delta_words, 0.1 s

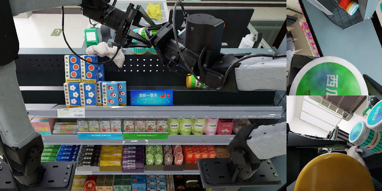R 30 284 527, -55 9 83, 44 88 20, 51. L 22 287 537, 91 39 -14, 29 -35 89, 63. Camera 551, 1 70 71, 100 -1 0

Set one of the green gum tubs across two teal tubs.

R right 0 close 11 L down 1 near 2 tipaway 0 close 14
